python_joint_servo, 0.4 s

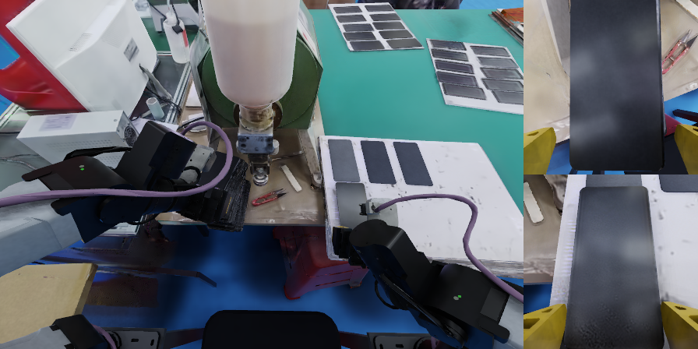R joints 45 58 22 -19 31 36, 226 -204 73, 71 -2 -70, -2 -100 2, 71. L joints -34 77 54 -37 -5 -12, 282 142 133, 46 -19 -86, -34 -94 3, 91. Camera 58 5 561, 54 2 -84, 2 -100 -1
right.servo_j([0.790, 1.012, 0.375, -0.335, 0.546, 0.631])
right.gripper.move(0.071)
left.servo_j([-0.586, 1.347, 0.942, -0.648, -0.096, -0.214])
left.gripper.move(0.091)

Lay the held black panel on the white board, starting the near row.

right.servo_j([0.782, 1.027, 0.359, -0.318, 0.524, 0.623])
right.gripper.move(0.064)
left.servo_j([-0.586, 1.347, 0.941, -0.648, -0.096, -0.214])
